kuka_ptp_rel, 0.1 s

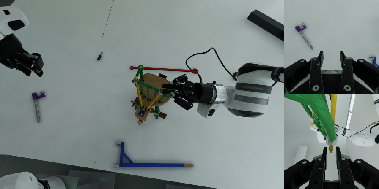R joints 16 7 -5 -138 101 74 34, 397 -42 305, -18 93 31, -98 -18 -1, 19. L joints 26 -34 -22 -130 -12 99 11, 392 417 312, 0 0 -100, 5 -100 0, 40. Camera 140 8 756, 45 5 -89, 14 -99 1

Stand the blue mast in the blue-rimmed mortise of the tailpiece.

R: PTP_REL {A1 -0.20, A2 0.17, A3 -0.12, A4 0.06, A5 -0.26, A6 -0.24, A7 -0.04}
R: GRIP(18.9)
L: GRIP(39.7)
